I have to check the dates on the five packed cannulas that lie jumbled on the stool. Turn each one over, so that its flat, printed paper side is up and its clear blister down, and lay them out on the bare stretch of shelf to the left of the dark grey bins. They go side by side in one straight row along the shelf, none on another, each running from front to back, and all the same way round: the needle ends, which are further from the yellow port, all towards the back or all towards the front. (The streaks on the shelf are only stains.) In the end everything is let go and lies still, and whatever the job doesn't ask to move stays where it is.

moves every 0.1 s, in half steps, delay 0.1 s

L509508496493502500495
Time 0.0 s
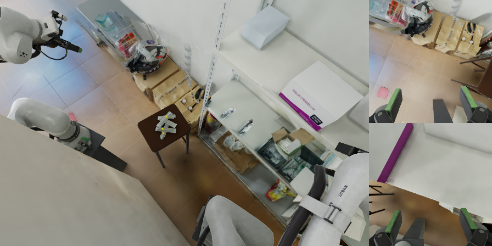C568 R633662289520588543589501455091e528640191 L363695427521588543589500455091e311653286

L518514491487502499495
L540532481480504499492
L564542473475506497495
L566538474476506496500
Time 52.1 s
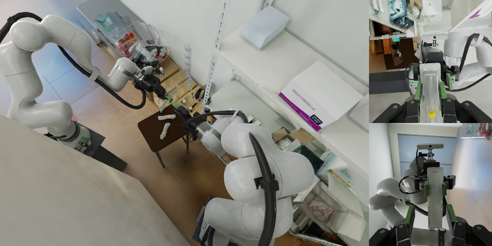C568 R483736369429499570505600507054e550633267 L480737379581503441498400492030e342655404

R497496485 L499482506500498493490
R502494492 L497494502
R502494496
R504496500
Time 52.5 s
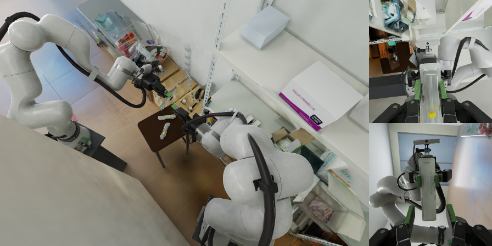C568 R482736367428499569506600508054e549633266 L480734380582499442494400492030e341654404

hold
hold
hold
hold
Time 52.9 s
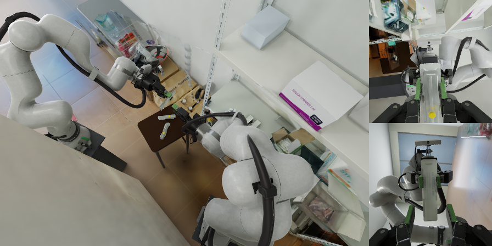C568 R483735367428499570507599508054e549632265 L480734380582499442494400493030e341654404

hold
R474500519
R450498537
R449498540
R441504552
R441512560
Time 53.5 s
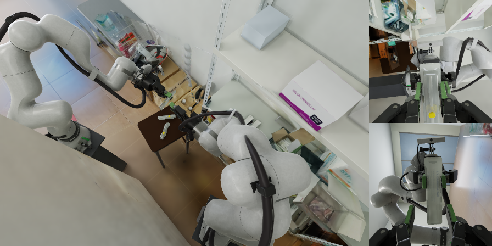C568 R478733369428497569505600509054e548633266 L480734380582499442494400493030e341654404

R454516554
R466518543
R482520531
R489520524501502494500
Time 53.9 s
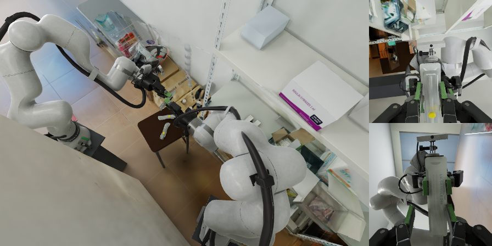C568 R472733373427497569503600508054e548634269 L480734380582499442494400493030e341654404

R492518522501502494500
R491518520501502494500
R493516519501502494500
R494514516
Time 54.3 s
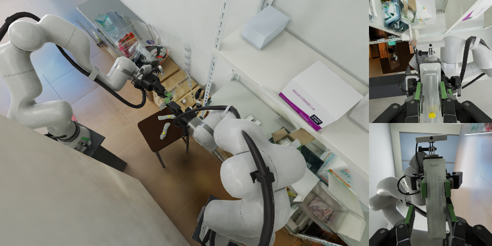C568 R472733375428497569504600508054e548635271 L480735380582499442494400493030e341654404

R495510510501500497460
R498506508501500497460
R502502503499500498460
R504498500500500500460
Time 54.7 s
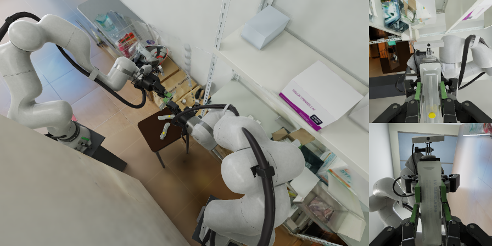C568 R471735376428498569506600508041e549637273 L480735380581499442494400493030e341654404

R503496498500500500469
R503496498500500500470
R503496498500500500470 L501500502500500500518
R505496497 L501500502500500500518
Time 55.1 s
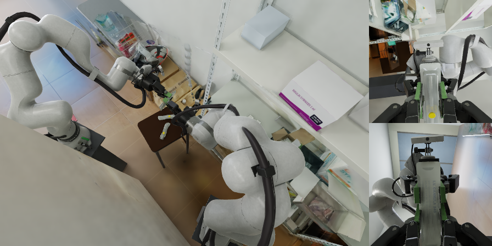C568 R471735377428499569506600508031e549637274 L480734380581499442494400493030e341654404

R503498498 L499500503500500500518
R502498496 L499500503500500500511
R507498488 L494500506
R514500481 L491500508
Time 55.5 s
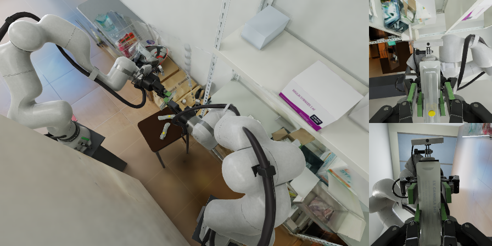C568 R471735377428499570506600508031e550637274 L480734380582499442494400493048e341654404

R540512470488494496490 L485512510499498510500
R563522457475490495490 L480524513499498520500
R558518460475490495490 L479526511500498522500
R568520461472490494490 L482538502502498529500
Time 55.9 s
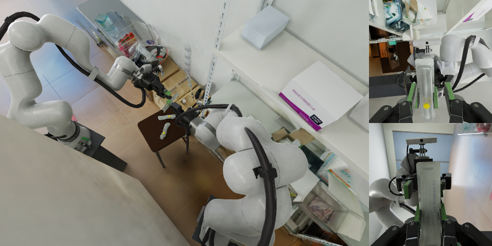C568 R476738375427504568508600502031e550636272 L480735381582501443497400494048e341654403

R569526460470488491490 L487548491504498536500
R574532459467486490490 L491556482503498538500
R582536464465488487490 L496558476504498543500
R585538466464488488490 L499558472504498543500
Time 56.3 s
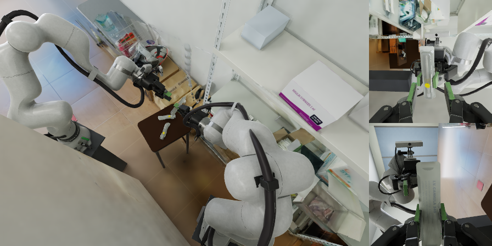C568 R487743371424517563514599490031e551633267 L479740381582512443510401494048e343650400

R580538470465488487490 L498556475504498543500
R580540472466490484490 L496558476505498544500
R580542477466490481490 L494560480507498543500
R576540482466490481490 L494560483508498542500
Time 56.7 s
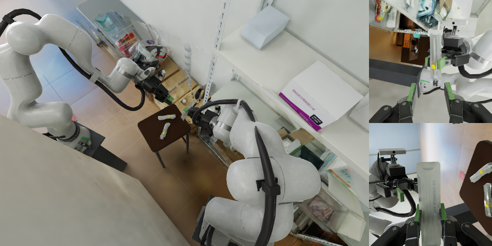C568 R500750368423534554523594475031e552632264 L481746377578527444529404494048e349647395

R576540489468492480490 L491560482508500542500
R578542492469492477490 L490560485508500542500
R575542494470494476490 L490556488510500541500
R577546498470494476490 L491556489512500540500
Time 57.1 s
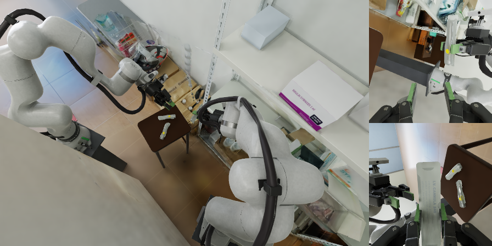C568 R513757366426551545536586463031e554632264 L481753374572542445546412493048e355644390

R577548501472496475490 L491556489513500542500
R575552502472496475490 L489554490512500540500
R574556504474498474490 L487556491513500539500
R575558506474500474490 L485556491516500540500
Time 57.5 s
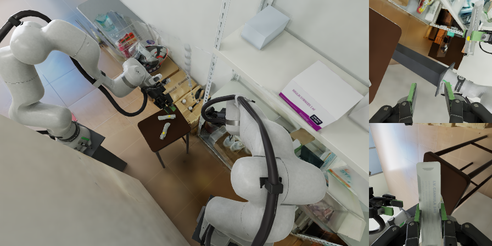C568 R526762365434566536550574455031e555633265 L480760371562557446562422489048e360642385

R572560508475500473490 L483556492517500537500
R573560510477502472490 L481556493517500537500
R571562511476504470490 L478556492519500537500
R569562510477504472490 L478556495520500535500
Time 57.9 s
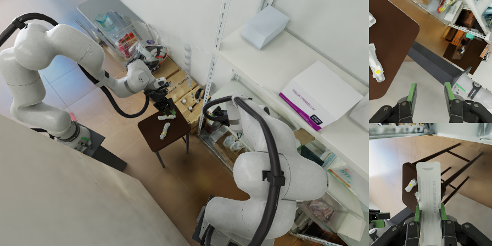C568 R538767366445577530559562449031e557634267 L479765368551569449573434484048e365641380

R571562514479506471490 L475556495522500534500
R572564515479506468490 L473556496523500533500
R572564515480508470490 L473556496523500533500
R571566518480508470490 L472556497525500531500
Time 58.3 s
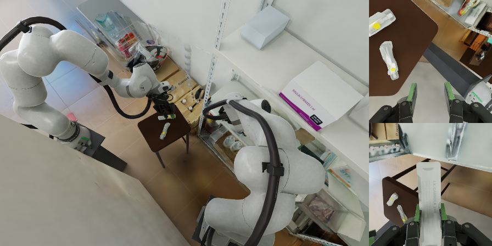C568 R552774369462589524568545442031e558637272 L476773366537582456584450477048e371641374

R574566519482510469490 L469556496527500530500
R574566519482510469490 L469556496526500529500
R573568522482512469490 L467558497529500527500
R576568525481514467490 L467558500531500525500
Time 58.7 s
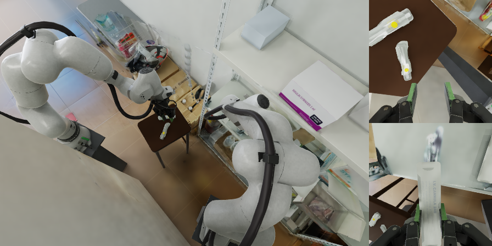C568 R564780372478595520571530437031e558640277 L473779365523591466590467472048e375641368

R576568525483514466490 L467558500531500525500
R572570527484516468490 L467558500530500524500
R566568524486514471490 L469556501527500520500
R559566521486512475490 L472552501524500515500
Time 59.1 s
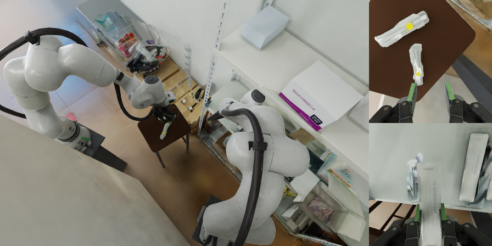C568 R575786377495599516570515430031e555645284 L470784364512597480593482468048e380641362

R551560517488510477490 L475550502520500513500
R545552511488510482490 L476548504518500512500
R536548508490508485490 L478548502516502511500
R528544503490506488490 L479548504514502510500
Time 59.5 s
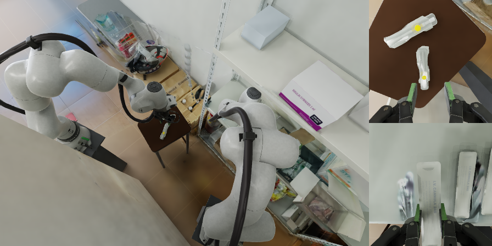C568 R582791381504599513567507426031e553650290 L469786364506599489594491468048e382641357

R523542499491504489490 L481548503513502509500
R522540498492502491490 L481548503511502510500
R521540496493502493490 L482548502511502510500
R520538494493502493490 L482548502511502510500
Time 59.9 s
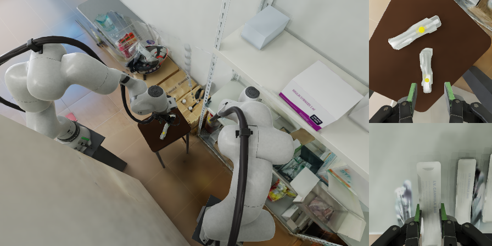C568 R584794383507599512566505425031e552653293 L468788364504600495595495468048e383642355

R519536493491502494490 L485546503508502509500
R515532490491502494490 L485544503507502507500
R512528490491500494490 L483542504504504507500
R510526486491500494490 L484540505504504507500
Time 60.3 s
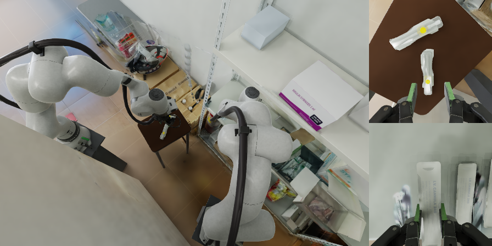C568 R585796383508599512566504425031e552654295 L468789364503600499595497469048e384642353

R510524486492500495490 L484538505502504506500
R509524485492500495490 L485538503502504506500
R509524485492502495490 L487534501502502506500
R507520486492502495490 L494524502
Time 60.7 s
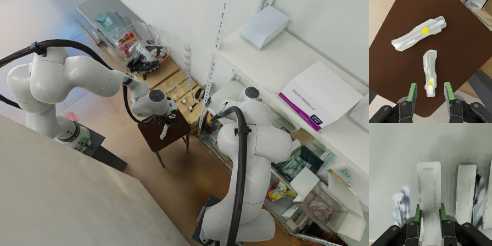C568 R586796383509599512566503425031e552655295 L466792364501600499595499468048e385643353

R503514491493500497490 L500512500
R500506496
L503496501
R501496497 L500494500
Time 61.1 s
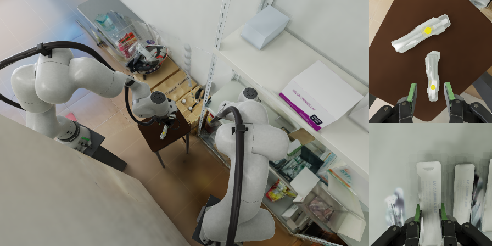C568 R586799382511599509566500425031e550657297 L466795364499600500595501467048e388645354

R501496497 L498494501
R500498496 L497496499
R498498497 L497496499
R498498497 L497496499
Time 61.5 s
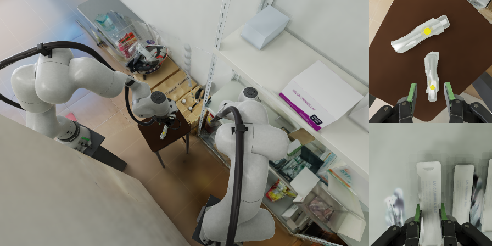C568 R587799382511599509566499425031e550657297 L466794364499600500595501467048e388645354

L497496499
L497496499
L497496499
L497496499
L497496499
L496498498
L494500499
L494500499
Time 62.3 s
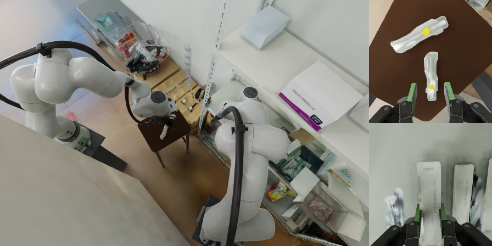C568 R587799382511599508566499425031e550657297 L466794364500600500595500467048e387645354

L494500499
hold
hold
hold
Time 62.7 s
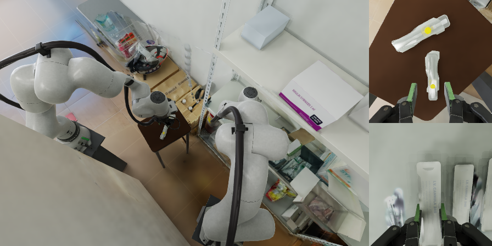C568 R587799382511599509566499425031e550657297 L466794364499600500595501467048e387644354

hold
hold
hold
hold
hold
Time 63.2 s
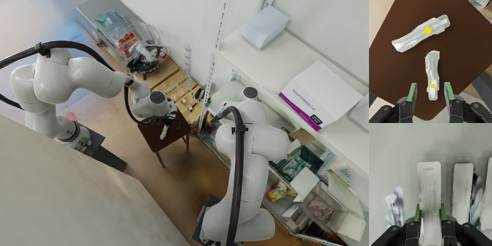C568 R586799382511599508566499425031e550656296 L466794364499600500595501467048e387645354

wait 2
R501510502 L503530498
R500520500 L504560495
R501528502 L506586494
R502536503 L507604493500502500500
R504536507 L509594496
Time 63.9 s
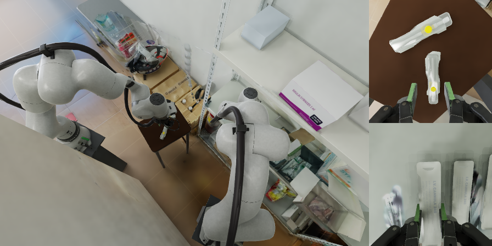C568 R586800381510599508566499424031e551656296 L465799363500600500595500468048e390647354

R507534510 L514576500
R507526515 L519550504
R507520519 L522530505
R507516519 L520518506
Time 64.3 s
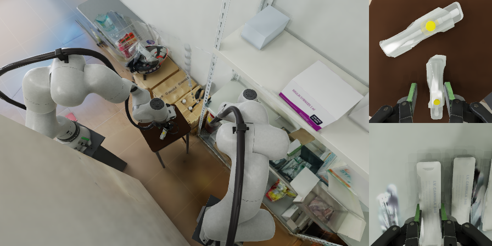C568 R586802379509599506565499424031e551658297 L464808363500600500594500467048e395652355

R507516519 L519514504
R506516517 L517514504
R505512516 L513514501
R503508512502500499514 L507514500499500503460
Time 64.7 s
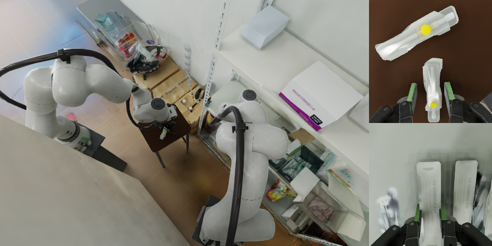C568 R586804381510599508566499425031e551659298 L466809363501600500594499467048e396653355

R503504508502500499513 L503510501499500503460
R499500503500502500513 L500504500499500503460
R499498498500502500507 L498498501498500501466
L494500499499500503471
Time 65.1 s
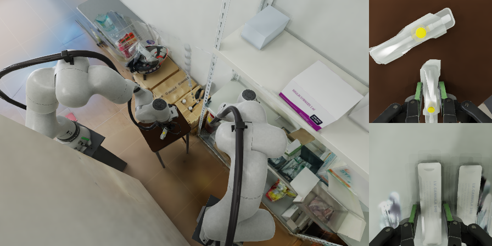C568 R587805382511599509566500425044e551660299 L467810363501600500594499467029e397655355

L494500499499500503471
R498486497 L494500499499500503471
R498474497 L494498499
R490446492 L494494499
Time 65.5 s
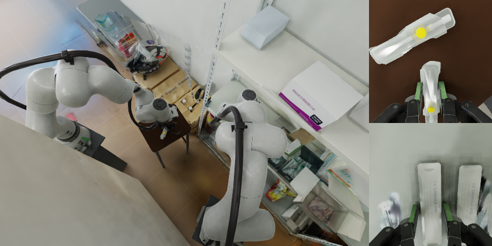C568 R587805382511599509565500424044e551660299 L467810363500600500594500467029e397655355

R480420487 L494488499
R478420481498500501500 L494488499
R456420464499496510500 L497474499496500500490
R439426449503494519500 L497460499490500499490
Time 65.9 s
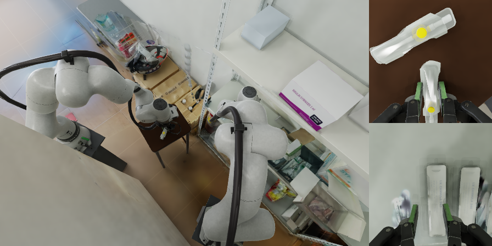C568 R585797385511599511566501425044e550656296 L467810363499600500594501467029e397655355

R434438442502492522500 L497452499488500500490
R422442438504492528500 L498436501477498498490
R417446437507490533500 L499426503468496495490
R422452441506492532500 L499426503465496494490
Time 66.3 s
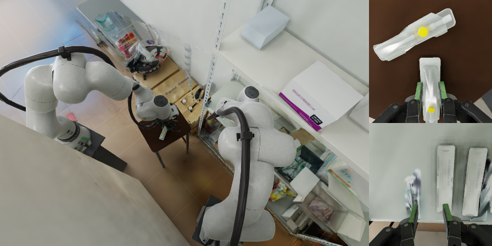C568 R577791382502599514567509427044e551650291 L467808363498600496595500468029e395653358

R420452442509492532500 L499424506463494491490
R417454444509492532500 L499424506464492488490
R420458447508494531500 L500430500465494487490
R419458448508496531500 L501428502468492483490
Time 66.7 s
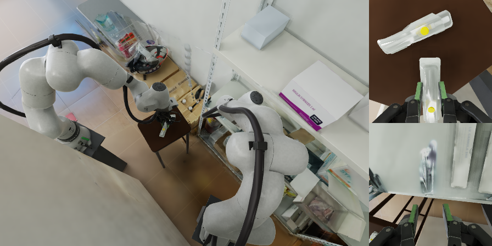C568 R564785377482596520566527430044e556644283 L468798365502597476596492474029e388650368

R415456445507496533500 L502426503468490480490
R421460448506496532500 L500432504471490481490
R420458449506498532500 L497430509471488478490
R416456452507500533500 L495430510472488475490
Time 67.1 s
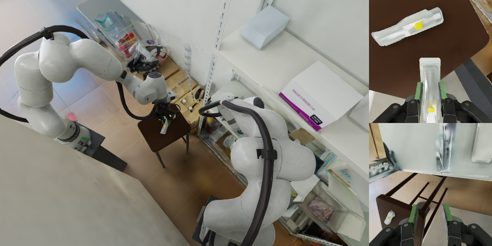C568 R551781374466591524560541432044e558641279 L470790366511591461597481483029e381648375

R423458454505500530500 L492434510477488475490
R420456454506502532506 L491434513478488474490
R419452455506502532506 L494432513480488473490
R425454458505504530505 L494436513481488474490
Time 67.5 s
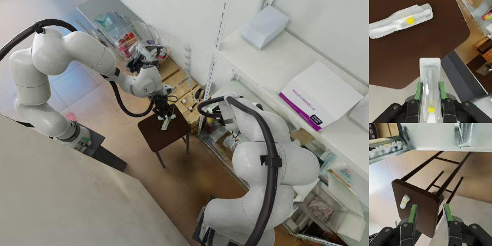C568 R539777370452583529551553432048e558639275 L472782368525583450595468494029e375646380

R423452459508504531500 L494436516482488471490
R419450459509506532500 L495434518482488469490
R427452461507506529500 L495440518486488471490
R426450462507508529500 L495440518485488469490
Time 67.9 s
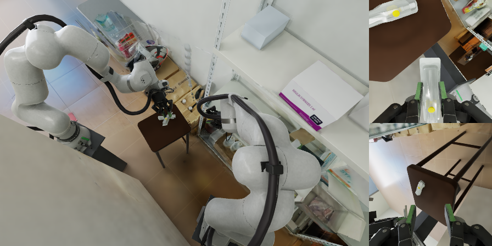C568 R526772368440572534539564433050e557637272 L474774370539572443590456505029e368645384

R424446463508508531500 L496438519487488468490
R431448466508508528500 L496442517488488470490
R422440467509510532500 L499436520486488464490
R413430468511514536500 L502430522484486460490
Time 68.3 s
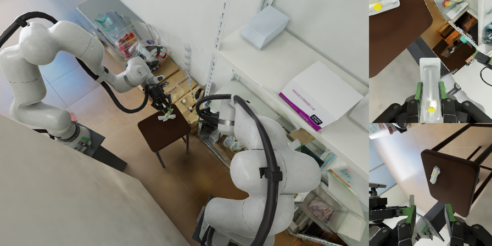C568 R514766366431560540524571434050e555635270 L475766373552560439582444516029e362645387

R405420471513516539500 L504424524482486454490
R404414474516516540500 L505422526481484453490
R408408479518518539500 L506422525481486448490
R413404483519518537500 L507422522482486447490
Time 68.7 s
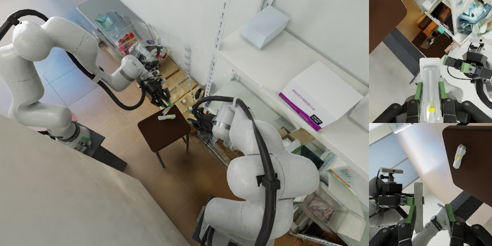C568 R500756366424541551502579439050e552633266 L477755376567541437567432528029e356644390

R417398489521518536500 L507420519481486445490
R422394493521518536500 L507420515481486445490
R440404496520516530500 L503430512485486450490
R456418495519514526500 L501442509488488455490
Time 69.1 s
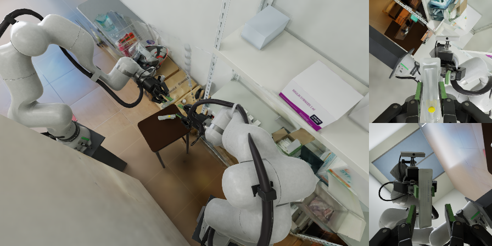C568 R487742368425519563478583449050e548631263 L478744378576515437548421539029e350647395

R476446489513508516500 L500462507494490468490
R489468483505504508500 L499478506497490481490
R497484481 L500486504500492488490
R499488479 L500488504503492493490
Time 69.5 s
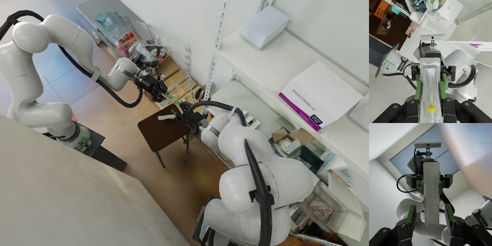C568 R483735370427508568468584456050e547631261 L478739379579501438536418544029e347651400

R496488479 L502490506504492495490
R496488479 L500490507504492495490
R497490481 L496496505505494497490
R497492485 L494500502
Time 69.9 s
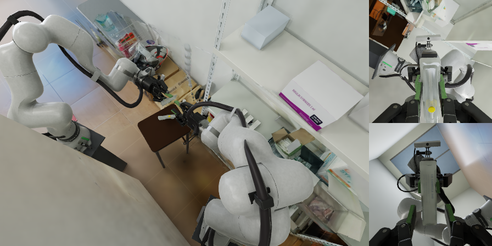C568 R483734369427508568468584456050e546630260 L479738379580499440533417545029e347652401

R496494491 L493502500
R498496497 L494502499
hold
hold
